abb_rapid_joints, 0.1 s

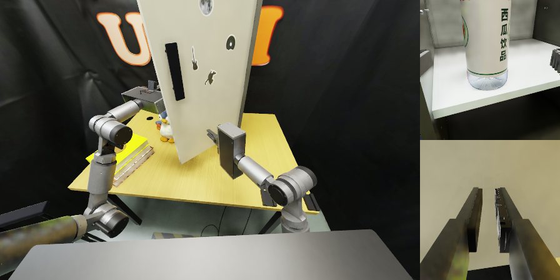R joints 119 -107 -113 -116 -1 68 88, 543 -13 301, 87 46 -16, -14 -8 -99, 10. L joints -123 -100 117 -113 -1 56 -6, 732 144 411, 88 -48 0, -48 -88 0, 91. Torso joints 543. Base. Head -2 42. Camera 142 -3 634, 74 -2 -67, -4 -100 -1
T_ROB_R: MoveAbsJ [119.2,-106.7,-112.8,-116.0,-0.6,68.5,87.8], vmax, fine, tool0;
T_ROB_R: g_MoveTo 10.0;
T_ROB_L: MoveAbsJ [-123.2,-99.6,116.7,-112.6,-1.5,56.5,-6.0], vmax, fine, tool0;
T_ROB_L: g_MoveTo 90.9;
Set_torso [543.2];
Set_base [0.0,0.0,0.0];
Set_head [-1.9,41.9];

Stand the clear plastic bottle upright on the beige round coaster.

T_ROB_R: g_MoveTo 9.7;
T_ROB_L: MoveAbsJ [-123.5,-100.9,116.8,-111.0,0.3,55.9,-6.3], vmax, fine, tool0;
T_ROB_L: g_MoveTo 92.0;
